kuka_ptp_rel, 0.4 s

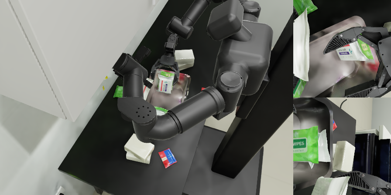R joints 93 -122 -59 -120 -53 -5 25, 296 22 187, -13 87 -47, 99 15 -1, 101. L joints 90 127 88 -119 36 39 -60, 370 71 227, -19 -46 -87, -95 31 4, 70. Camera 59 803 1167, 23 -55 -80, -92 -39 1

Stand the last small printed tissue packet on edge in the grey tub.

R: PTP_REL {A1 -6.53, A2 9.79, A3 -0.46, A4 -0.09, A5 -2.10, A6 0.11, A7 12.30}
R: GRIP(108.0)
L: PTP_REL {A1 13.69, A2 -2.83, A3 6.38, A4 -10.38, A5 19.53, A6 1.22, A7 29.28}
L: GRIP(48.3)
